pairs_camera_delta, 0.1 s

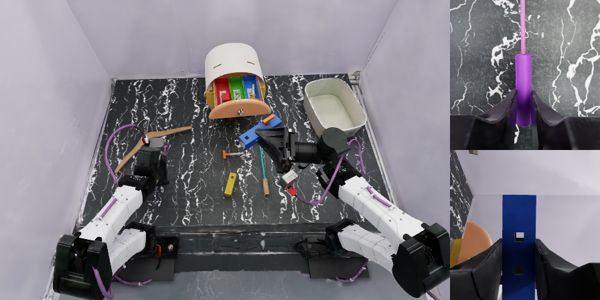R 94 -33 755, -100 -7 5, 0 -48 -88, 32. L -228 92 987, 0 -17 98, 100 -4 0, 15. Camera 951, -3 -50 -86

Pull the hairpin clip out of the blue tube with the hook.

R: rotation rx=-0.1 ry=-0.1 rz=-0.1 grip=-32 | L: position x=+0 y=-5 z=-4 rotation rx=+0.6 ry=+0.2 rz=-0.2 grip=-15
